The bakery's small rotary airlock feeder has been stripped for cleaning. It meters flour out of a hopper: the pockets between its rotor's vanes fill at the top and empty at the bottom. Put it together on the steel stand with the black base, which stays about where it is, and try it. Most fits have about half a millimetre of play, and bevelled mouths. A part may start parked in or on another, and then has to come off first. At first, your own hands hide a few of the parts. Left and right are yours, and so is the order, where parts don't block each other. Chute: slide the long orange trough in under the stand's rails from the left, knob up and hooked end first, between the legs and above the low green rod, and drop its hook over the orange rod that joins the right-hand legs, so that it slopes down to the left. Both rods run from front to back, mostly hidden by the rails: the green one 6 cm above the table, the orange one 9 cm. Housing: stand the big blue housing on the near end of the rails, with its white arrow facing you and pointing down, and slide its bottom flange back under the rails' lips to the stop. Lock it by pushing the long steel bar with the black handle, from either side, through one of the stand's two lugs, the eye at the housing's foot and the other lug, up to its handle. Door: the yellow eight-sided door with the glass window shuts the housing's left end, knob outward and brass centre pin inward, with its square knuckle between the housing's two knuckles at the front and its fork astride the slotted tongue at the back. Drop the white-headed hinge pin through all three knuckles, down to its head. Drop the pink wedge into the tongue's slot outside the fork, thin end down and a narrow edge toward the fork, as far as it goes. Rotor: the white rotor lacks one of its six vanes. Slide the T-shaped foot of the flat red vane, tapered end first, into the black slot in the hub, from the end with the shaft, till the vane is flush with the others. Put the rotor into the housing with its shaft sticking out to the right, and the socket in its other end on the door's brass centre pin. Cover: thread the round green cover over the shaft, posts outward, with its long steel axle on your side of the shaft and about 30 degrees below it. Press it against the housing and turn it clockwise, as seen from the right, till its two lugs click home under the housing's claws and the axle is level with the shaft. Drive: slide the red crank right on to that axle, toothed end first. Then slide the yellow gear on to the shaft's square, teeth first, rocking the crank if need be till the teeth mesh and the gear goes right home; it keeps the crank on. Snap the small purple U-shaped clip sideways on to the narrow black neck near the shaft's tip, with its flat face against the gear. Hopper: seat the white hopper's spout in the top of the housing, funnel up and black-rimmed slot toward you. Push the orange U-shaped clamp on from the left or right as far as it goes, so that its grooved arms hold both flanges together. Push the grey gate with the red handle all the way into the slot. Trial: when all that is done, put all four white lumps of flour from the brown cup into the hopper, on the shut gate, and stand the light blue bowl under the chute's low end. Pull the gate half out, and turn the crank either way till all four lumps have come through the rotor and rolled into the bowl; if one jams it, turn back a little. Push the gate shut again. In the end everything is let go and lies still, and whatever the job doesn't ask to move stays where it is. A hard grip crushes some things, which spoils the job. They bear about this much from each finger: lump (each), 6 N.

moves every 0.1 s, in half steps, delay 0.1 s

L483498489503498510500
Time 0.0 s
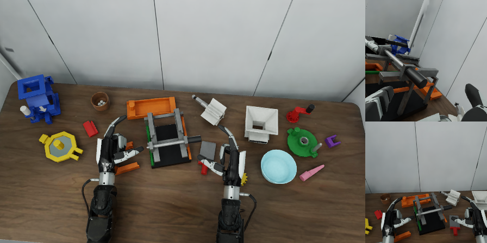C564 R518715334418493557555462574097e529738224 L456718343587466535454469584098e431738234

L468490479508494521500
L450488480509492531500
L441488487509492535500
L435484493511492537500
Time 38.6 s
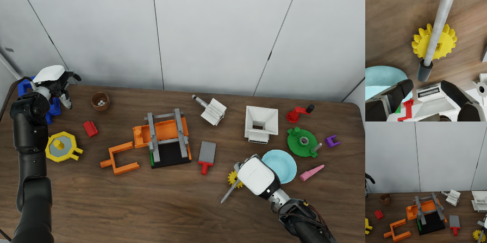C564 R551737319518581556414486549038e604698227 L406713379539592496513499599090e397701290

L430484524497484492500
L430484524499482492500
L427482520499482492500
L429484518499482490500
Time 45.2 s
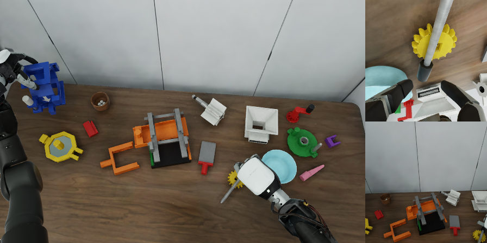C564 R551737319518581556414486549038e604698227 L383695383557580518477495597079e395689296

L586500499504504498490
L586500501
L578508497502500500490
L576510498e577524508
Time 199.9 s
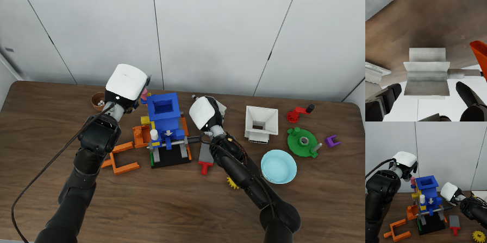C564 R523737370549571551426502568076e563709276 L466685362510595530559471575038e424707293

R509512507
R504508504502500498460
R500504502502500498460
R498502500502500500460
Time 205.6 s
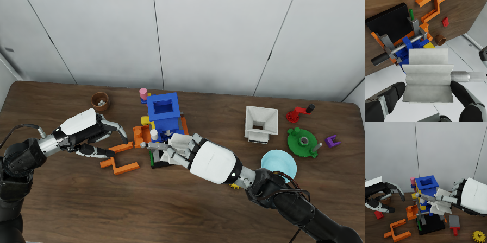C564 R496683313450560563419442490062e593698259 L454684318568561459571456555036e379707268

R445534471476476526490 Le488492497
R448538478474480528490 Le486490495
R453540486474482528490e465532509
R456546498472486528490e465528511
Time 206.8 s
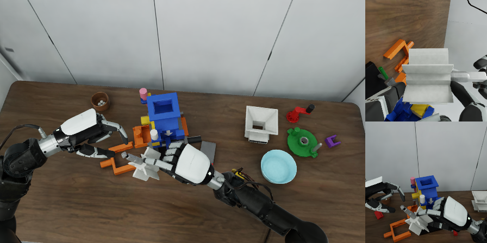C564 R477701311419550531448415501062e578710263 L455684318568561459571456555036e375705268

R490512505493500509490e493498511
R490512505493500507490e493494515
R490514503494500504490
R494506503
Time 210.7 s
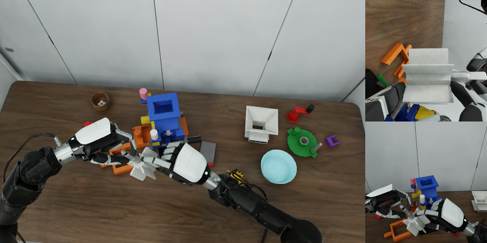C564 R475704312416547528452412506062e576711264 L462690314567561458573456553012e375706266

L500500500500500500495
L500500500500500500495
L500500500500500500509
hold
hold
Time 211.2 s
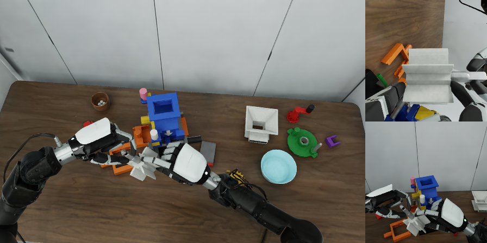C564 R475704312416547528452412506062e576711264 L462690314567561458573456553012e375706266

hold
R500502500500500500520
R500500500502500500520
R500500500502500500514
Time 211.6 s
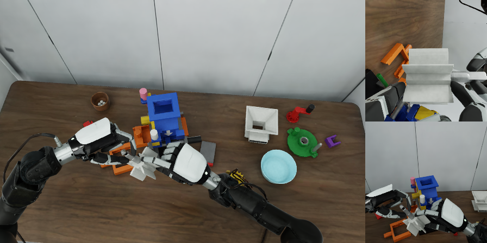C564 R475704312416547528453412506064e576711264 L462690314567561458573457553012e375706266

R498504500500500498505
hold
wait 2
R516492495
R529484489
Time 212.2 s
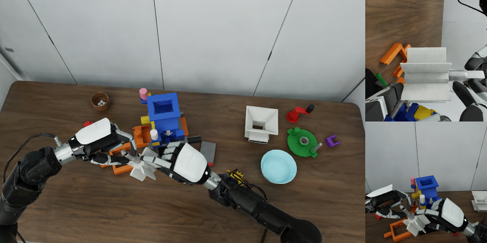C564 R476703312416547528453412506068e576711264 L462691314567561458573457553012e375706266

R535480487
R525486492
R519490492e524476502
R519488492e524472504
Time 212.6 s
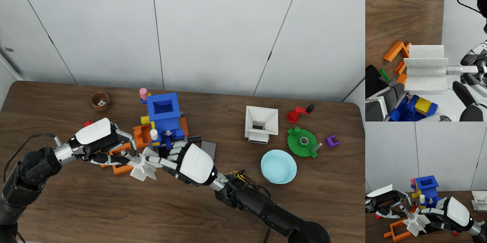C564 R480700310416547529453412506069e581708263 L462690314567561458573457553012e375706266

R519490492
R518492494
R518494494
R518492494
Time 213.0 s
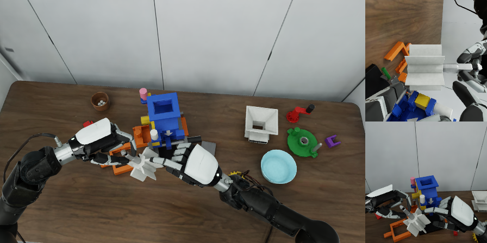C564 R483699309416547529453412505069e584705263 L462691314567561458573457553012e375706266

R518492494
R514494495e514480505
R508498497e511482507
R504502498
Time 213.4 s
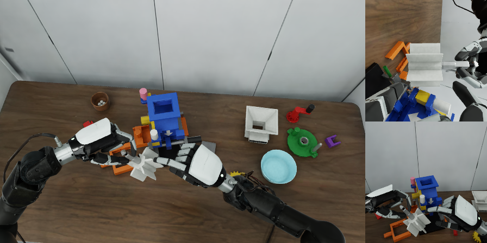C564 R485697309416546529453412506069e586703262 L462691314567561458573457553012e375706266

hold
R504500500
R504498502
hold
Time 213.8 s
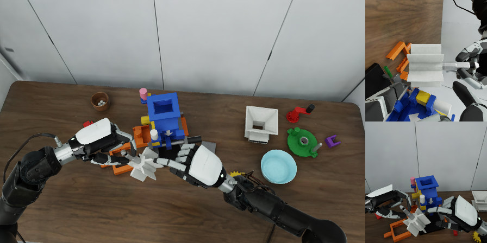C564 R485697308416547529453412505069e587702263 L462691314567561458573457553012e375706266

hold
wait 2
R525488512498512504500
R548476524497524506500
R546480520497522506500
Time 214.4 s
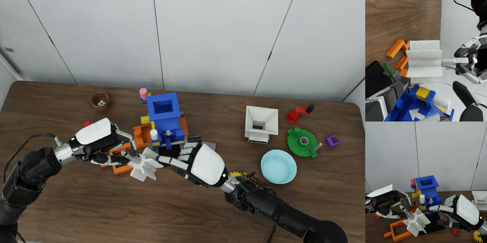C564 R488696310417546532455411508069e588701262 L462691314567561458573457553012e375706266

R548486520496520504500
R555488527494524504500
R561488533496526504500
R565490529496524502500
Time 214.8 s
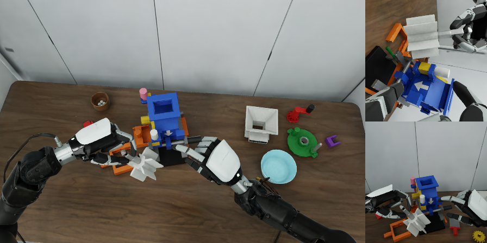C564 R498692316421543544460410518069e593700256 L462691314567561458573457553012e375706266

R568492524494524503500
R572492524494526503500e522500454
R574494520494524503500e520504450
R576500516494524503500
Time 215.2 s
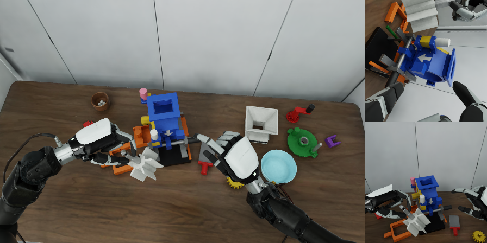C564 R511689321429543555466410526069e597699249 L462691314567561458573457553012e375706266

R578504515492524501500
R547504508494516499500
R549502504496514498500
R560500501496518500500e512500455
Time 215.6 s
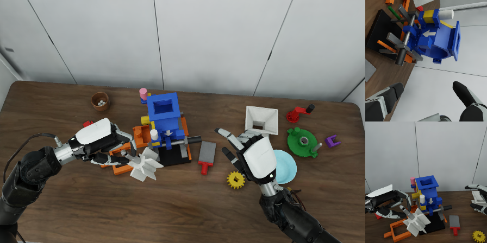C564 R523689323436545563471411534069e601697242 L462691314567561458573457553012e375706266

R579502503494524501500e513500445
R550506502494514501500
R550510498494514499500
R562508497494518497500
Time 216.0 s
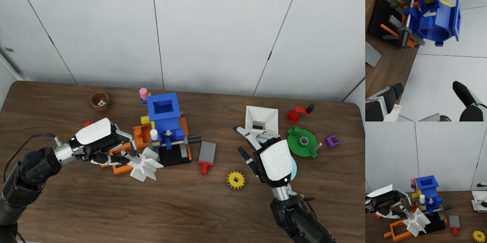C564 R535689324444545569477411539069e603697234 L462691314567561458573457553012e375706266

R578508493492522497500e511492445
R550504494496514498500e503506460
R549506490494514499500
R561508487492516499500
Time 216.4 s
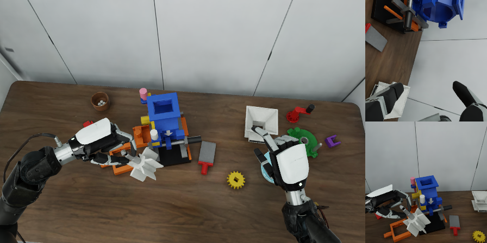C564 R546689323452548573481413545069e605695227 L462691314567561458573457553012e375706266

R571508486492518497500
R549506490496514498500e501502462
R537504489496512498500e495512462
R535506487496510498500
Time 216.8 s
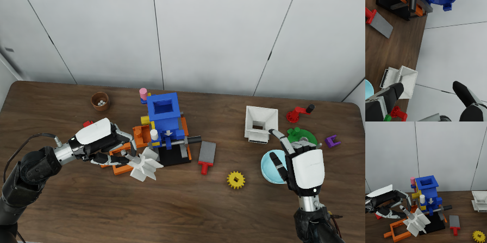C564 R558689321460551576485415550069e607692220 L462691314567561458573457553012e375706266

R533506487496508498500
R529506489496508498500
R523504492498506498500e494510476
R517502492498506500500e490516477
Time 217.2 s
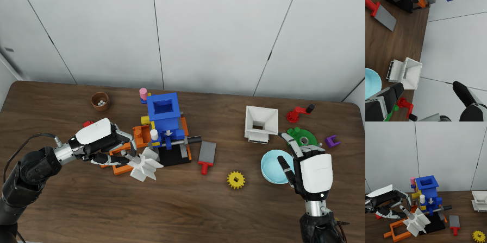C564 R563690319465553577487416552069e607691215 L462691314567561458573457553012e375706266

R516504495
R513506493498504498500
R514506495496504498500
R514504495e491516483
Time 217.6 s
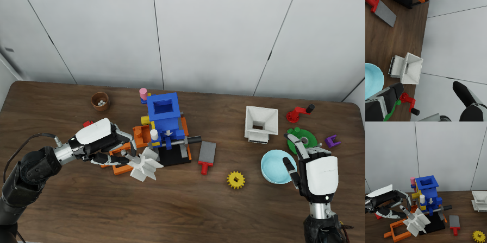C564 R566690318467554578489416553069e607693212 L462691314567561458573457553012e375706266

R510502497e489518485
R506504497
R502508498
R500508498
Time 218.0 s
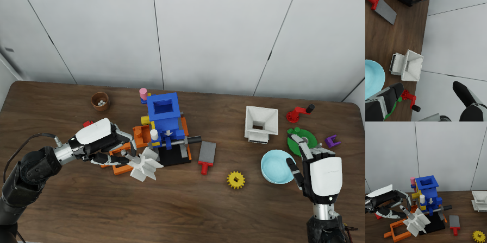C564 R568689318468554578489416554069e606694211 L462691314567561458573457553012e375706266

R498506500
R498506500
R498504500
hold
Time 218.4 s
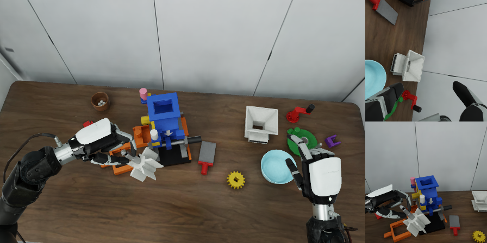C564 R568690318468555577489417554069e606694210 L462691314567561458573457553012e375706266

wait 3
L477514492501500514500
L452528482504502528500
L464548473507502534500
L487562467507500530500
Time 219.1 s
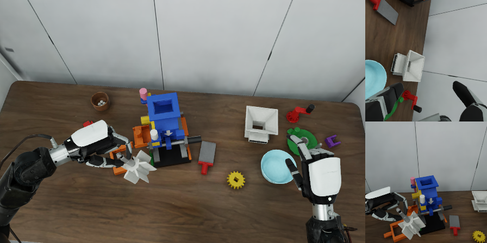C564 R568690318468555577489417555069e606694210 L457694313560569459577464553012e372703264

L507564459502502524500
L514570471498500524500
L519574484496498524500
L521572490494498523500
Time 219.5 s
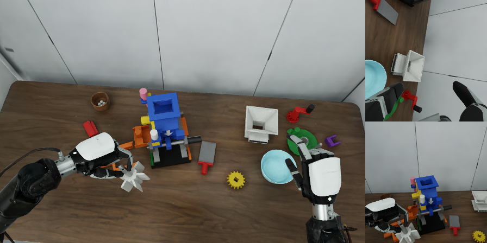C564 R568690318468555577489417555069e606694210 L456707309547580463581477554012e370702262

L522560500496500520500
L517548513498500518500
L513536517499500516500
L509520511499500510500e527520514
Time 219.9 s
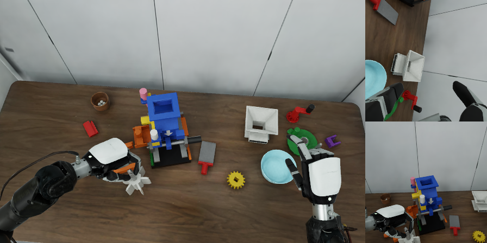C564 R568690318468555577489417555069e606694210 L459719310536585462583490555012e373705265

L506518501e526530496
L506520499
L502524498
L500524498
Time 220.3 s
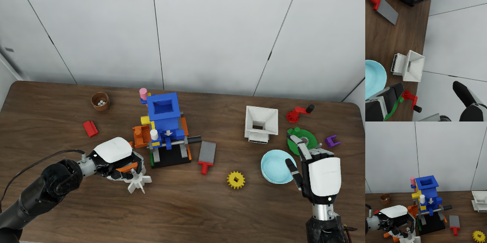C564 R568690318468555577489417555069e606694210 L460722311533586462583492555012e377708265

L500516496e517526485
L502514496e521530484
L504514496
L502512498
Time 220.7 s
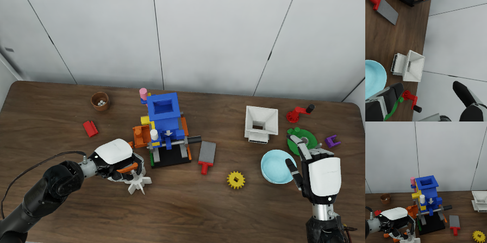C564 R568690318468555577489417555069e606694210 L460725311533586462583492555012e379712263

L500510498
L500512500e515518487
L502508498e513518489
L504504496
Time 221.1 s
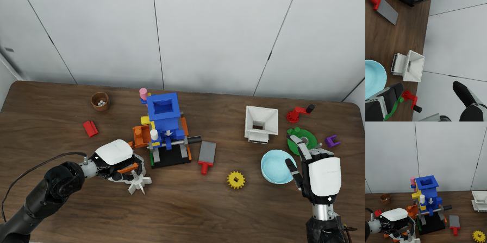C564 R568690318468555577489417555069e606694210 L460727311533586462583492555012e381714262

hold
hold
hold
L500502498500500500530
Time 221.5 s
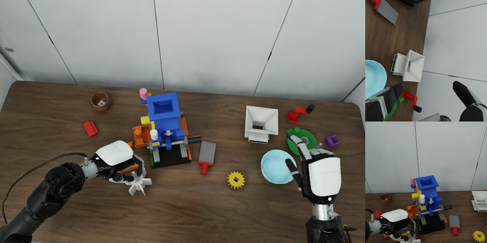C564 R568690318468555577489417555069e606694210 L460728311534586461583493556012e381715261

L500502498500500500530
L500502498500502500514
hold
hold
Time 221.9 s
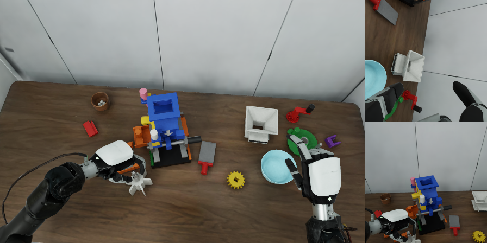C564 R568690318468555577489417555069e606694210 L460727311534586462583492555029e382715261

hold
hold
L493482509
L485462517
L480448526
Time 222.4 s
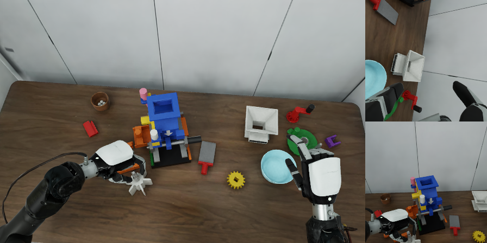C564 R568690318468555577489417555069e606694210 L460726311534586461584492554029e381714262

L476444530
L484464519
L491484511
L498496502
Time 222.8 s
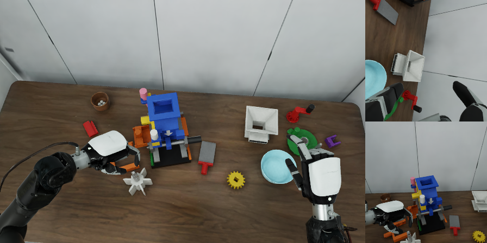C564 R568690318468555577489417555070e606694210 L457718315534586462583491554029e379710266

hold
hold
L496486526506488496540
L492470553513478491540
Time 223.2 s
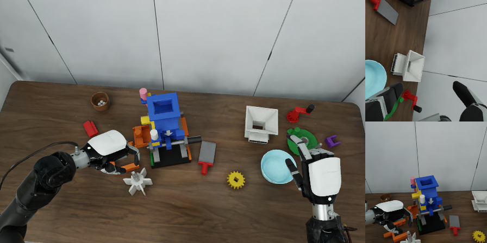C564 R568690318468555577489417555070e606694210 L457717316534586463583491555039e379710267

L494470551513478493524
L490472551511480491510
L485472559511478491505
L481474564511476491500e529520508
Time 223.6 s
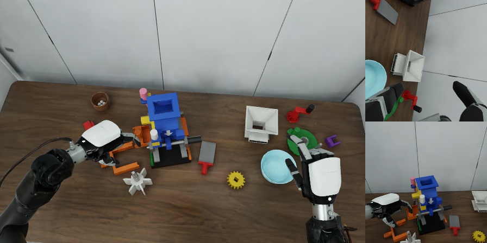C564 R568690318468555577489417555070e606694210 L455713325543587475574483565071e381710267

L477474562509474489500e537526505
L477472560509474487500
L476478552507476489500
L469480555505474490500
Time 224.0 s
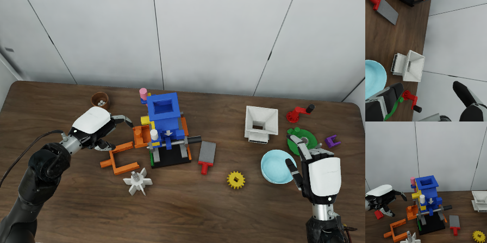C564 R568690318468555577489417555070e606694210 L450708337551585488560474575071e386714268

L463480557505472490500e545526506
L466484549505476492500e553530506
L470486543503476486500
L460488548503472488500
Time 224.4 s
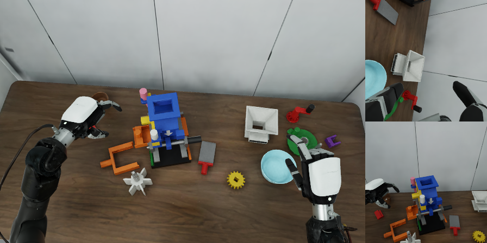C564 R568690318468555577489417555070e606694210 L443705347558582501544468584071e392717269

L463492539503476490500
L459496538501474490500e549522504
L449502542499470488500e563526507
L468502529499480486500
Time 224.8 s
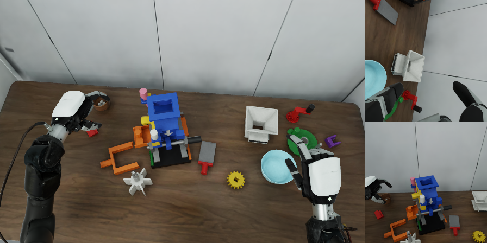C564 R568690318468555577489417555070e606694210 L434704355561578513526465590071e397720270

L462508525497478488500
L446516531497470488500
L458512524497476490500e549514506
L461522517493476491500e561516505
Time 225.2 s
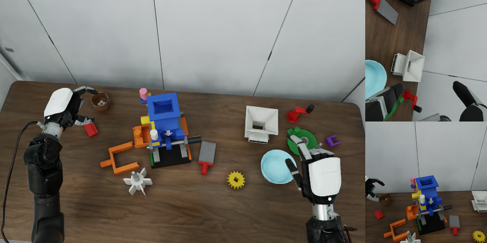C564 R568690318468555577489417555070e606694210 L425706361564574523507465593071e404722270

L458530520493472485500
L469524515495482488500
L465534509491480489500
L455546508487472487500e554510503
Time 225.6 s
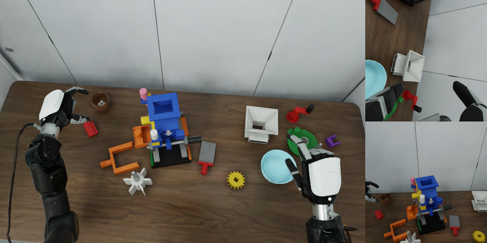C564 R568690318468555577489417555070e606694210 L419711364565570529491469595071e412725271

L464538505489478491500e561508507
L480542500489482487500
L476550498489478487500
L474548498489480489500
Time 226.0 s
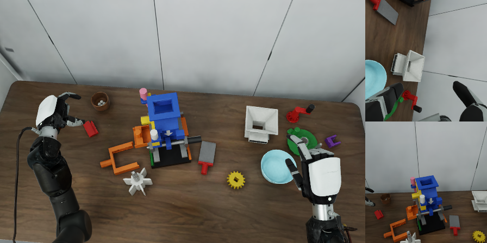C564 R568690318468555577489417555070e606694210 L412719364565569534474478594071e420726271

L477556492485482491500e550502502
L477562486483480491500e558502503
L491560487485482485500
L497548488487488489500
